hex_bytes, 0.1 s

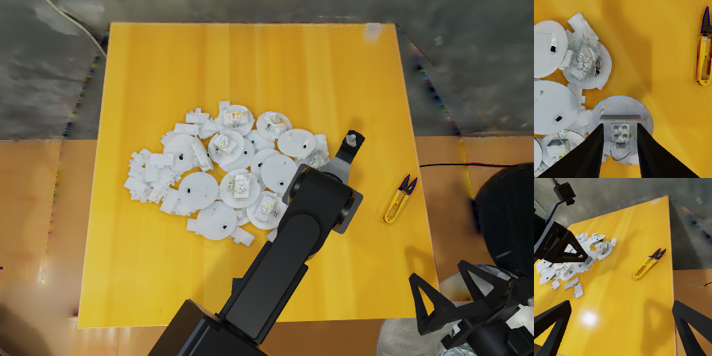R 286 651 98, -38 35 85, 90 35 25, 99. L 122 688 226, 18 94 30, 87 -1 -49, 31. Camera 759, 4 93 35, 100 -4 0

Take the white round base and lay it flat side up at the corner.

80A7BD82187F7DD8660298068237B273685B7B1DD9
